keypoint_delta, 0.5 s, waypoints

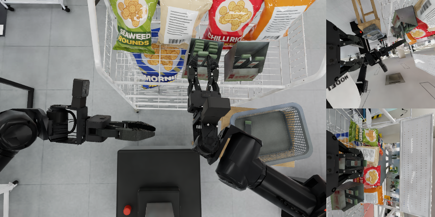R 131 518 207, 5 22 97, 100 0 -5, 29. L -16 504 -7, 100 -1 -7, -3 -96 -28, 43. Camera 697, 3 99 11, 100 -3 0

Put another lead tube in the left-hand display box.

R492541518528503501505504497 L500500500500496499500504501
